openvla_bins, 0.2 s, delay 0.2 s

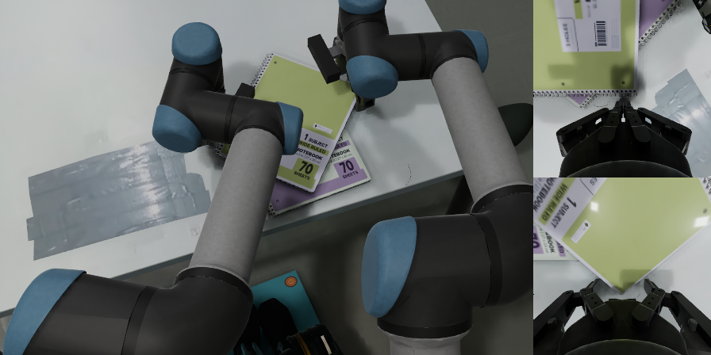R 170 -178 1336, 5 42 91, -36 -84 41, 85. L -110 -79 1280, -1 45 89, -41 81 -41, 1. Camera 1141, 0 -44 -90

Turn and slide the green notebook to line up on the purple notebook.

124 123 130 130 124 113 255 131 136 124 122 121 115 0
